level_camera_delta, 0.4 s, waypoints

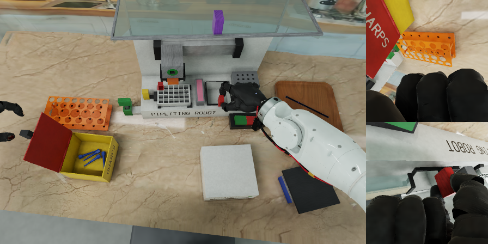R 134 686 387, -77 64 2, -1 3 -100, 21, tips -25 -116 187, -9 -150 197, -24 -119 108, -11 -113 98, 0 -120 88. L -437 591 243, 73 67 -13, -10 29 95, 62, tips -65 115 201, -51 186 198, -32 128 106, -16 126 95, -5 130 83. Camera 777, 1 91 41, 100 -1 0

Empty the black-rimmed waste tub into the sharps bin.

R500506498500500500479t499500500i500500500r500500500l500500500 L501499501500500500502t500500500i500500500
